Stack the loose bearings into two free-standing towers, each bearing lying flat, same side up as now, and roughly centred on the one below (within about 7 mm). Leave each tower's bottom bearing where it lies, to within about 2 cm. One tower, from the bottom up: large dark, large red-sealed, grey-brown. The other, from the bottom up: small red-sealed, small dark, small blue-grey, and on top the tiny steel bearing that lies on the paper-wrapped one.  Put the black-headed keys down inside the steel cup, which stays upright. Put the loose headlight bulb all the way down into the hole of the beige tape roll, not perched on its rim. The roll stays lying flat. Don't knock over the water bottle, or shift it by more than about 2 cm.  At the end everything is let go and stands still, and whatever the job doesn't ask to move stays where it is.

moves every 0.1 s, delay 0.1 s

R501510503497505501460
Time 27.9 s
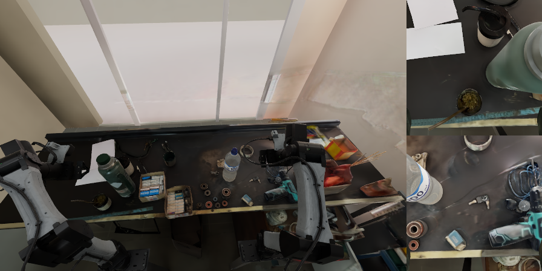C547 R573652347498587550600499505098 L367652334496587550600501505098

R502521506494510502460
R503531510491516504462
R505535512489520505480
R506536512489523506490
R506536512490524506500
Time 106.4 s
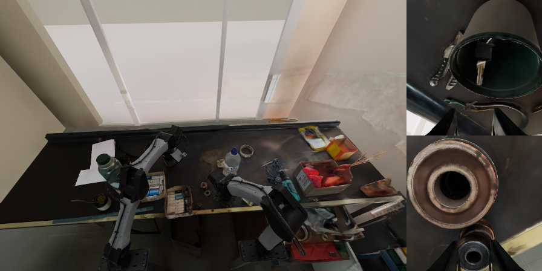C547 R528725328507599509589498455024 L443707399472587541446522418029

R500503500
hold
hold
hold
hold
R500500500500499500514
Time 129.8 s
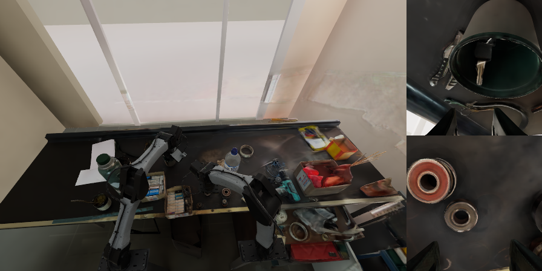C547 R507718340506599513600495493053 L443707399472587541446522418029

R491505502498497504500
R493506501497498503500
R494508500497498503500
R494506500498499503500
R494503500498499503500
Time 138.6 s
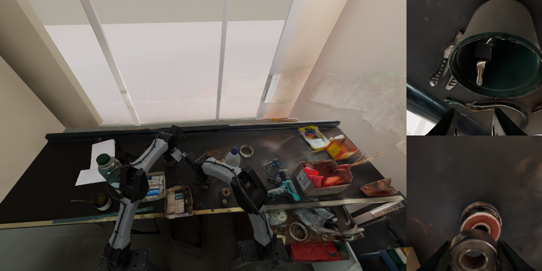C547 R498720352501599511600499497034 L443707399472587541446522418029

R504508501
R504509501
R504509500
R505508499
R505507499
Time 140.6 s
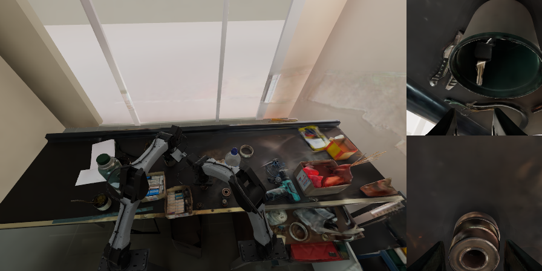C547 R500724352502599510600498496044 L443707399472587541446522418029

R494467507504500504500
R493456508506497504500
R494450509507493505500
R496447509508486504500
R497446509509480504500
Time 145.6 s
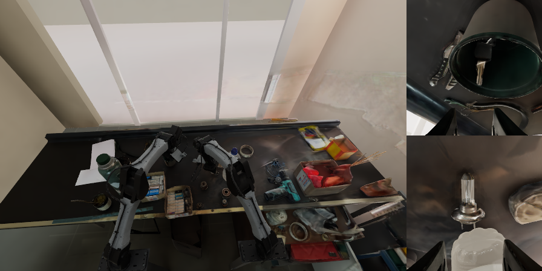C547 R517719373531595503535486593044 L443707399472587541446522418029

R504518495498503499500
R503510495498502499500
R503504496
R502502497
R502502497
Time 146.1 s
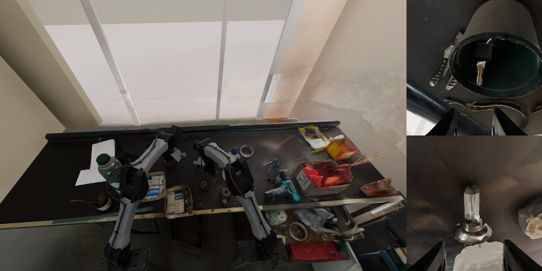C547 R518722372532595502536486592044 L443707399472587541446522418029

R502502497
R502502497
R502506498
R502510498
R501510499
R501510499
R500509500
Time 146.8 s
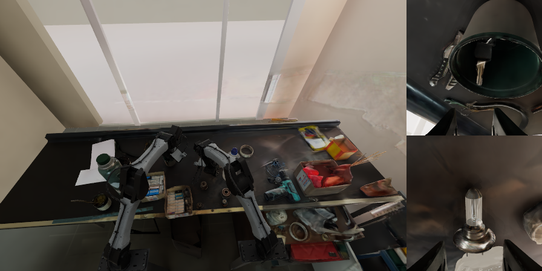C547 R518725372532595501537487592044 L443707399472587541446522418029

R501507500
R501506500
R500506500
R500505500
R500505499
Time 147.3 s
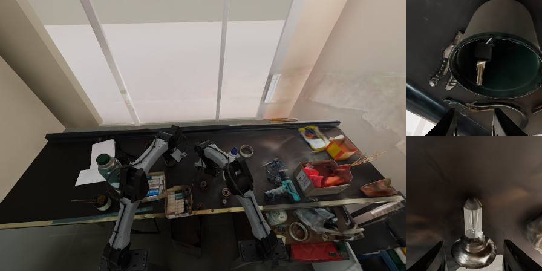C547 R519727372532595501537487592044 L443707399472587541446522418029

R500503499
R500502499
hold
hold
hold
hold
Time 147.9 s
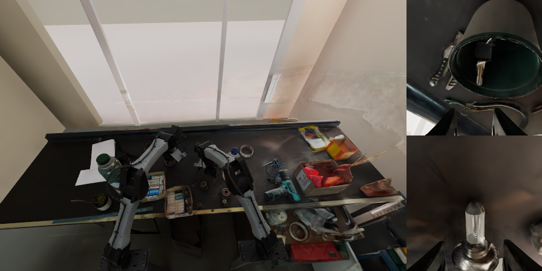C547 R519728372532595501537487592044 L443707399472587541446522418029

hold
R500500500500500501481
R499500500500500501481
R500499500500500501491
R500499500500500501494
R499499500500500501494
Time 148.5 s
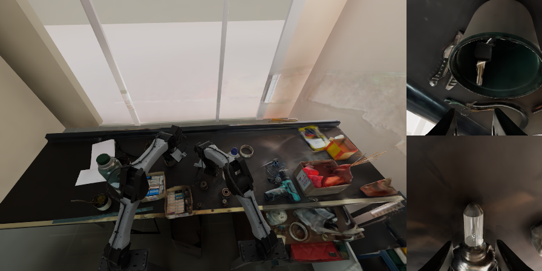C547 R519729372532595501537487592032 L443707399472587541446522418029

R500499500500500501494
R499493503502500501504
R497487505504500502500
R497477507505500503490
R496468508506500504490
R496468510506500503504
R494468512507499503500
R494470520509496501500
R495473526509493499500
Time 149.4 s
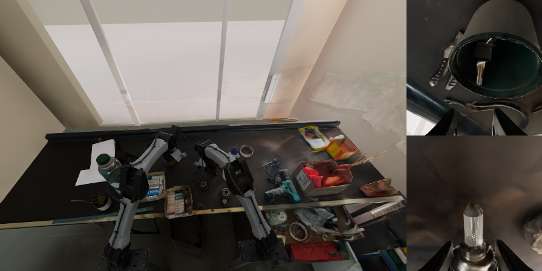C547 R518726373531595502537486592032 L443707399472587541446522418029

R496469536513490497500
R498471542515489496500
R502475544514487494500
R505476545514487493500
R505478540513488493500
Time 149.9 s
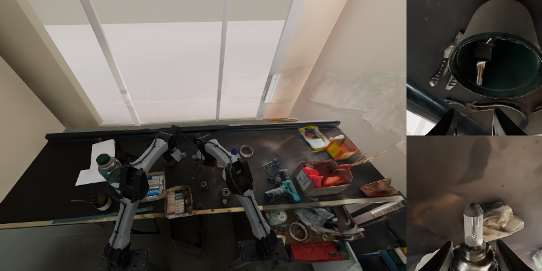C547 R516716387530593521526471592032 L443707399472587541446522418029

R514468543514486493500
R521458549515483492500
R531458544512483491500
R537460535509484490500
R537465525506485490500
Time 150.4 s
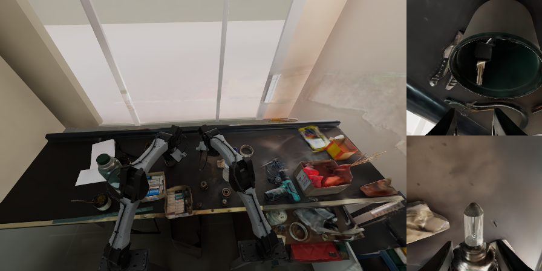C547 R525709405530587539509457590032 L443707399472587541446522418029

R537464518504485491500
R538462514502485492500
R538462513502486492500
R539466511501486494500
R538470507500486495500
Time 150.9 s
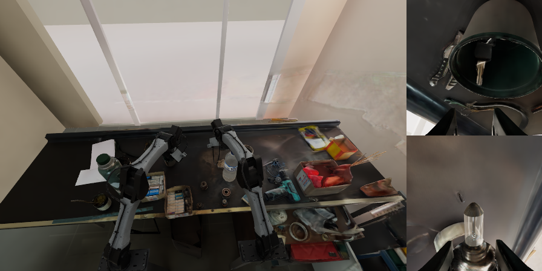C547 R542705412531585543493457590032 L443707399472587541446522418029

R536472505498487495500
R537475505498487495500
R536477505497488496500
R536478506497488496500
R536482506497488496500
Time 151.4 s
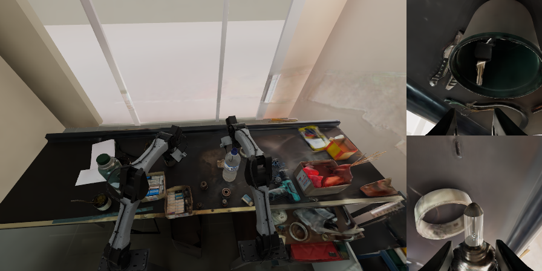C547 R560704414531587539481466592032 L443707399472587541446522418029

R534487507497489496500
R531494506496489496500
R522496506497491497500
R516503506496492497500
R511506507497493497500
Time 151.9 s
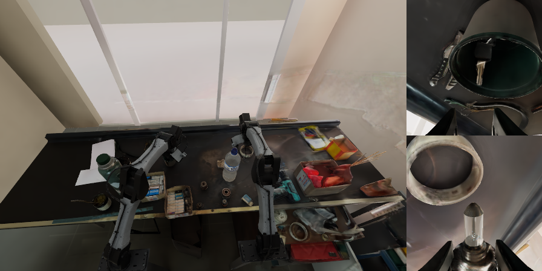C547 R574703416532587537471472592032 L443707399472587541446522418029

R506503507498494498500
R503503506499496499500
R500503507
R498503506
R498505506
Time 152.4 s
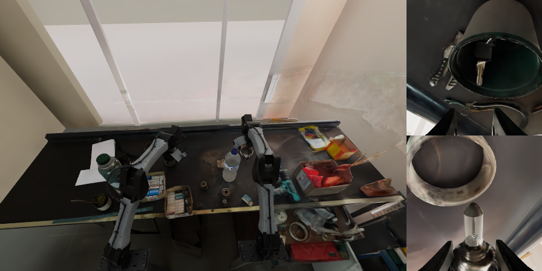C547 R576707417531588536468474591032 L443707399472587541446522418029

R498508504499499499500
R498512501
R499512501
R498507501
R498505501
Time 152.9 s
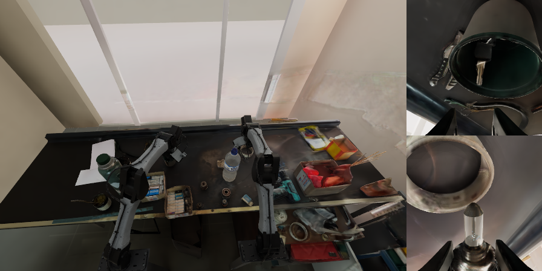C547 R576710418531588536468475591032 L443707399472587541446522418029

R498504501
R498503501
R498503501
R498503501
R498503501
R498502501
R498499501
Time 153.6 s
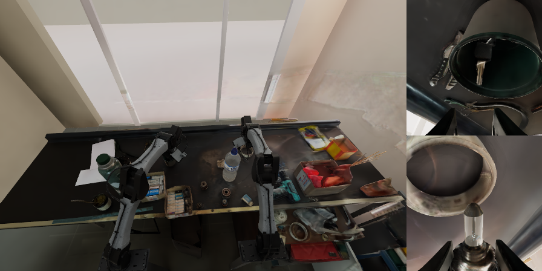C547 R576711418531588535467476591032 L443707399472587541446522418029

R498498501
R499497501
R500497501
R500497501
R500497501
R497494500503500500500
R493492499505500500500
R493502496503500500500
R492503494
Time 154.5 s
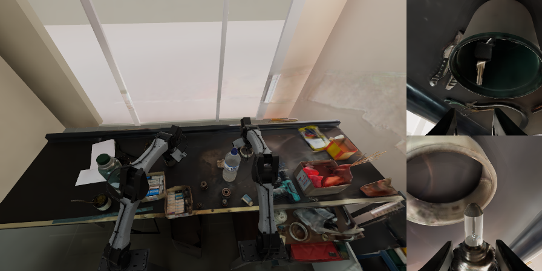C547 R576716418531588535467476591032 L443707399472587541446522418029

R494492497504500500500
R496483497504500500500
R497476499505501500500
R498475500505501500500
R498475500505501500500
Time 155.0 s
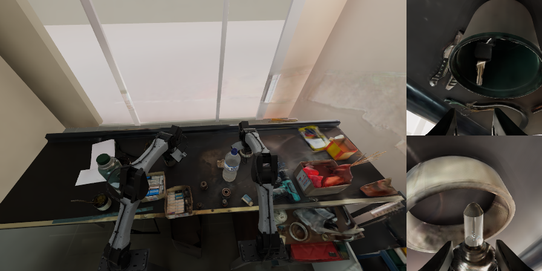C547 R575720417531589535466476591032 L443707399472587541446522418029

R497476500505501500500
R498488499503501500500
R499504499
R500520497498501500500
R500526495495500500500
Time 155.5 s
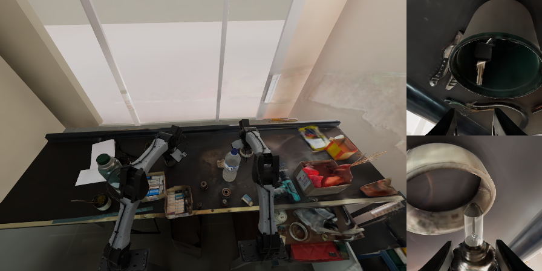C547 R574716417531587539466472590032 L443707399472587541446522418029

R500523497496500500500
R501525497496500500500
R500528496495500500500
R500527495495500500500
R500527496495500500500
